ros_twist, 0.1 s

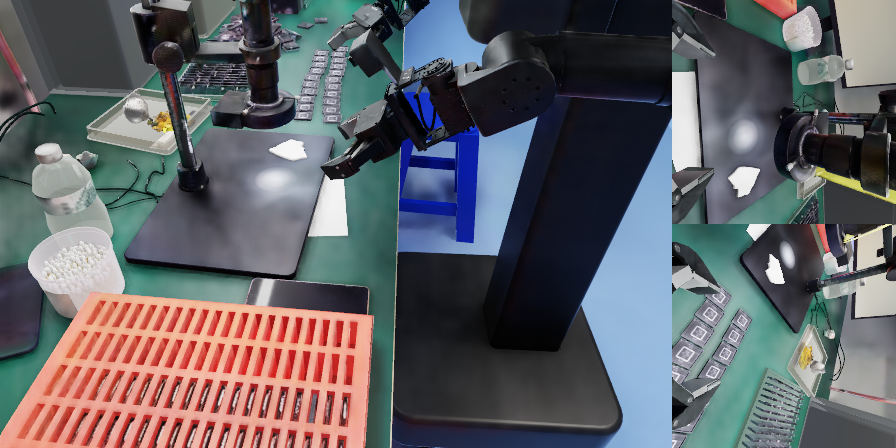R 259 -192 105, 72 42 -56, 50 -86 0, 89. L 259 219 114, 81 -14 -57, -17 -99 0, 107. Camera 206 875 545, 5 -75 -66, -100 -5 -1

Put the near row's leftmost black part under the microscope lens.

right_twist: {linear: {x: 0.008, y: 0.080, z: -0.035}, angular: {x: 0.05, y: 0.00, z: 0.72}}
right_gripper: {position: 0.076}
left_twist: {linear: {x: 0.000, y: 0.000, z: 0.000}, angular: {x: 0.00, y: 0.00, z: 0.00}}
left_gripper: {position: 0.107}
